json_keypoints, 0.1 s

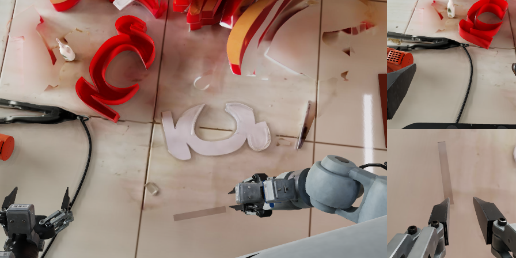R 183 -41 86, 12 54 -83, 98 -19 2, 28. L 300 335 230, 78 -22 -58, -27 -96 -1, 101. Camera 126 68 1202, 21 -6 -98, -26 -96 0
{"right": {"points": [169.0, -105.7, 186.1, 159.6, -36.6, 85.5, 207.1, -45.7, 86.4]}, "left": {"points": [206.0, 360.8, 299.5, 283.7, 276.5, 229.1, 316.5, 393.4, 230.2]}}

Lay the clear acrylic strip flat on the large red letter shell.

{"right": {"points": [168.6, -93.7, 181.6, 156.3, -25.9, 80.5, 203.4, -33.1, 81.1]}}
